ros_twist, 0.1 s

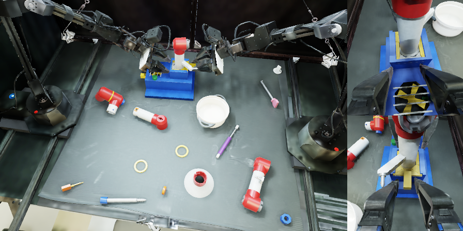R 228 -27 109, -7 86 -51, 100 10 2, 27. L 233 76 89, 4 -81 -59, -100 -4 -1, 48. Camera -426 -59 777, 53 9 -84, 15 -99 -2

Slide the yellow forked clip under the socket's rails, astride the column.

right_twist: {linear: {x: 0.017, y: 0.000, z: 0.008}, angular: {x: 0.00, y: 0.00, z: 0.00}}
right_gripper: {position: 0.028}
left_twist: {linear: {x: -0.001, y: -0.007, z: 0.003}, angular: {x: 0.00, y: 0.00, z: 0.00}}
left_gripper: {position: 0.048}
